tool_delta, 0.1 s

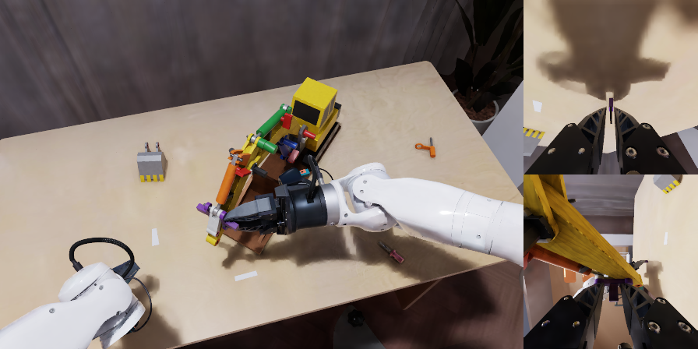R -50 630 302, -99 1 -16, 1 100 0, 24. L -316 786 241, -37 86 35, -69 -1 -72, 10. Camera 819, 0 84 54, 100 0 0

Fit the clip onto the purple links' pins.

R500500500500500500501 L500500500500500500490
